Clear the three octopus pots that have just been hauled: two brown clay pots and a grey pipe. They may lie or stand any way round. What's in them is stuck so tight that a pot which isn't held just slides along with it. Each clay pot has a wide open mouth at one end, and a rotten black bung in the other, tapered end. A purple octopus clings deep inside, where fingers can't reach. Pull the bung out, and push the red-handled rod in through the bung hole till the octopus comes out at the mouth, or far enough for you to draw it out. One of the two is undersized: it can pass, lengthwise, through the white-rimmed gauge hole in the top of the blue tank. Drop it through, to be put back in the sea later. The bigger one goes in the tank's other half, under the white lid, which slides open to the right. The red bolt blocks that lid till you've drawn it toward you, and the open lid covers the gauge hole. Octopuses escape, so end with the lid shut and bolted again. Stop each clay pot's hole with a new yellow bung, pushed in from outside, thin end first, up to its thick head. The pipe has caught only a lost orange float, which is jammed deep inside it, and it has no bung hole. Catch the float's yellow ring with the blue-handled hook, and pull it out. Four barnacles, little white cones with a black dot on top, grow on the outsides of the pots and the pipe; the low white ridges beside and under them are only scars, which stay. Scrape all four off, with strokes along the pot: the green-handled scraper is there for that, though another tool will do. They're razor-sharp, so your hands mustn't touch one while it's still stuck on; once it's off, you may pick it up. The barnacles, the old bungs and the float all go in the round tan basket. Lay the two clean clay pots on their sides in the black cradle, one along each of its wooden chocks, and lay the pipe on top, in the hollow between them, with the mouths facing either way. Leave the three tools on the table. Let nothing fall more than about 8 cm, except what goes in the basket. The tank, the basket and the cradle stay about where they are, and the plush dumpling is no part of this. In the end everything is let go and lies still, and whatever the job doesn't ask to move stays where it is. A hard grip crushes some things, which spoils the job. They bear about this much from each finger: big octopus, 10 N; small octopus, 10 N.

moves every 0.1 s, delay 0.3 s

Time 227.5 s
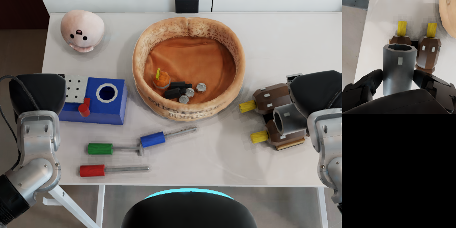C566 R555687333506600504467498595047e572663267 L446681330493600504508496600040e426651271

R495499512 L495495498502500495500
R495498512502499500490 L496494498502500496500
R496497511 L496495497502499497500
R496497511502498500490 L495496497502499497500
R495497511502498500490 L496496497502499497500
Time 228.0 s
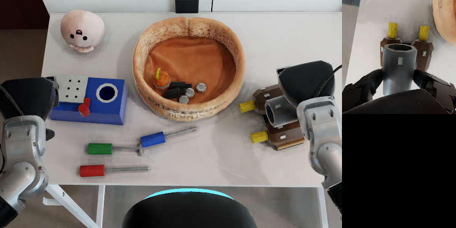C566 R552689338508600503464500593047e569663272 L444680329504600506506494600040e424651267

R496496509502498500490 L497496498
R497495506 L498496499
R498494504 L498497500
R498493504503500501490 L498498499
R498493504503500501490 L497498499
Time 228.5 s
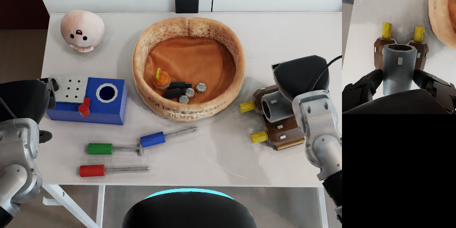C566 R551690341508600503462500593047e568663274 L443679328508599507505493600040e424651265

R498493504503500501490 L498498499
R499494504
R499495503
R500496502
hold
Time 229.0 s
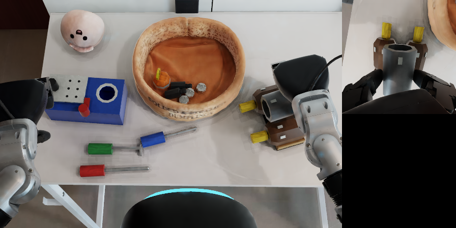C566 R551690341508600504462500593047e568663274 L442679328508599508504492600040e424651264

hold
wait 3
R500504500500502500490
R499508500500504500490
R500513500500503499490
R502518499
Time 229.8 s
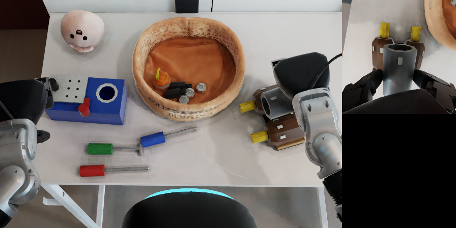C566 R550688342507600505462498593047e568663275 L442679328508599508504492600040e424650264

R503520498
R502520498
R502515498
R501510498
R501507498499500499523
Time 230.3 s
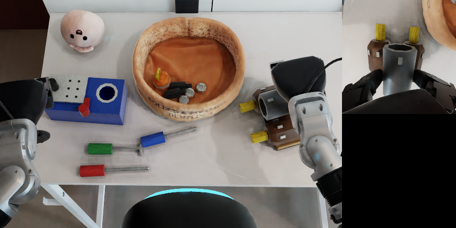C566 R550692342507600506465496594047e566665275 L442679328508599508504492600040e424650264

R500506497499500499523
R501506497499500499520
R501505497498500499513
R500504498499499499510
R500503498499500499508
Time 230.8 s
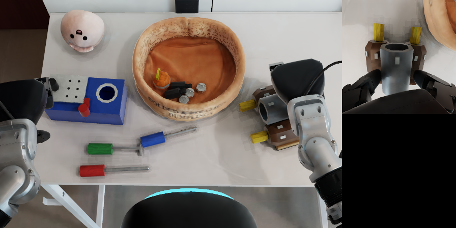C566 R550694343507600507465496594054e565665274 L442679328508599508504492600041e424650264

R500502499499500500506
R501501499499500500505
R501501499499500500505
R500501500500500500505
R500500500500500500505
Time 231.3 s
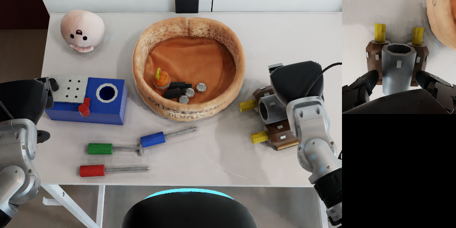C566 R550695342508600506465497594061e565665274 L442679328508599508504492600041e424650264

R500500500500500500505
R500500500500500500505
R500500500500500500505
R500500500500500500505
R500500500500500500505
R500490500500500500505
R500480499500500500505
R499468500501500500505
R498462501
R499460502
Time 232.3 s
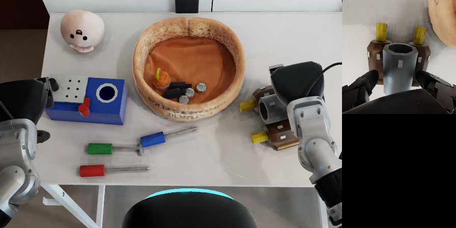C566 R550695341508600504465499594061e566665274 L442679328508599508504492600041e424650264

R500460501
R501472502
R500485501
R500495501
R500495501
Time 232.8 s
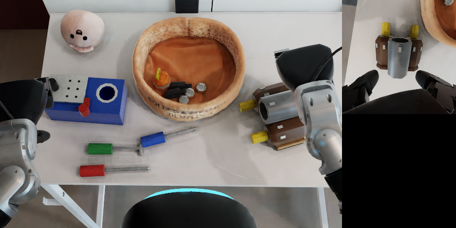C566 R550681342509599505465499594061e568661276 L442679328508599508504492600041e424650264

R500496501
R500496501
R500497501
R500498501
R500498501
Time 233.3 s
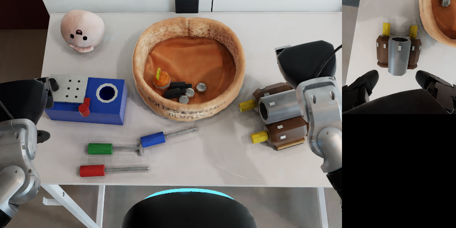C566 R550679342508600505465498594061e569660276 L442679328508599508504492600041e424650264

hold
hold
hold
hold
hold
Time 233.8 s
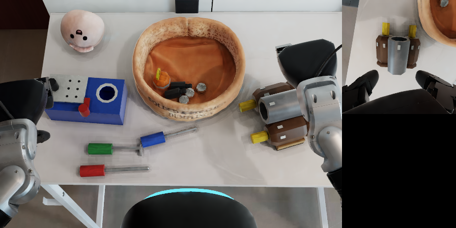C566 R550678342508600505465498594061e569660276 L442679328508599508504492600041e424650264

hold
hold
hold
hold
hold
